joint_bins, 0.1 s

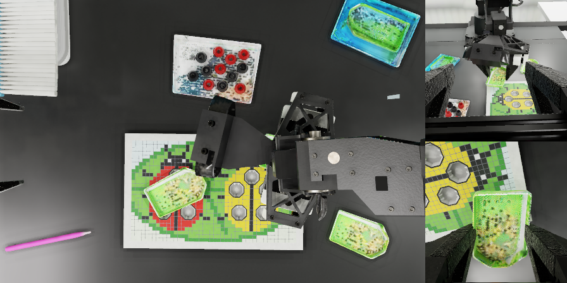R joints 3 11 22 -1 59 18, -19 -107 55, 1 -3 -100, 97 -25 1, 45. L joints 0 -54 70 0 -14 0, -1 175 278, -1 -100 -4, -100 1 1, 59. Camera -4 -2 730, 1 -1 -100, -1 -100 1

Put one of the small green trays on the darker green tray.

113 120 139 128 126 117 151 128 128 128 128 128 128 255
